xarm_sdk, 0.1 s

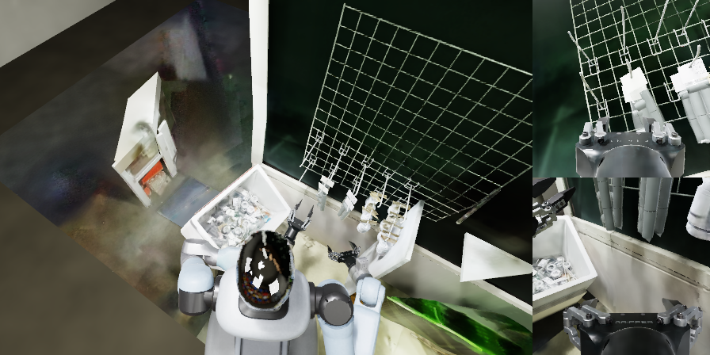R 300 -325 556, 78 23 -58, 27 -96 -2, 104. L 423 -163 697, 85 -43 32, -36 -90 -26, 56. Camera -115 -4 1821, 51 2 -86, 7 -100 1
right.set_servo_cartesian([299.7, -325.2, 555.8, -177.9, -54.6, 13.8])
right.set_gripper_position(850)
left.set_servo_cartesian([422.6, -163.5, 696.8, -39.1, -66.0, -165.0])
left.set_gripper_position(460)

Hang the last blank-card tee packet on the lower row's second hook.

left.set_servo_cartesian([411.4, -143.8, 680.1, -40.2, -66.6, -164.1])
left.set_gripper_position(465)
